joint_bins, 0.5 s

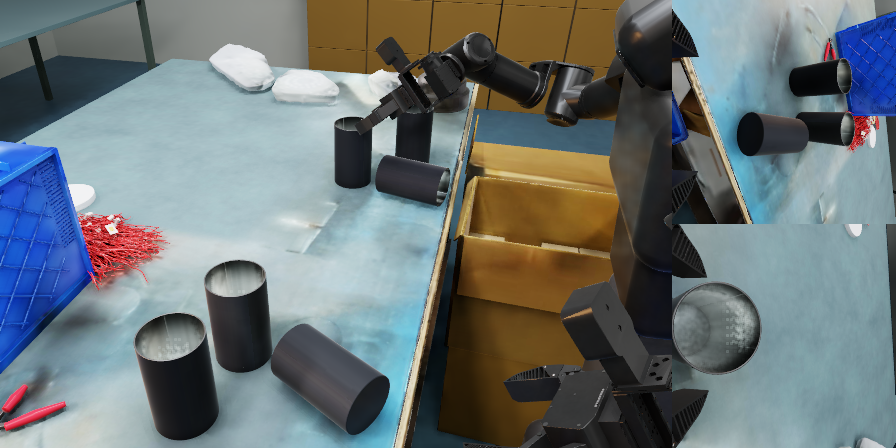R joints -35 -53 15 -107 -105 54 -65, 577 -371 149, 75 -18 -64, -22 -98 1, 94. L joints 50 28 85 -148 48 61 -53, 259 446 176, 75 -30 -59, -37 -93 0, 94. Camera 294 863 663, 23 -82 -53, -96 -27 -1

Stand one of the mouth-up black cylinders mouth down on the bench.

126 135 136 141 149 125 145 255 128 128 128 128 128 128 128 255
